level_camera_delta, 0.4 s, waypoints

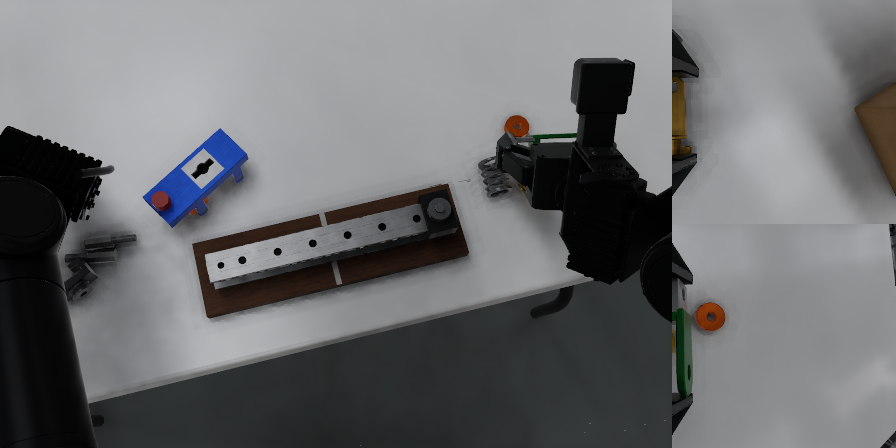R 234 777 316, 1 76 65, 100 -1 0, 81. L -323 806 250, -32 94 14, 32 -3 95, 60. Camera 825, 0 96 28, 100 0 0

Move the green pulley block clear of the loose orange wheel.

R573508440458498498459 L500500500500500500458
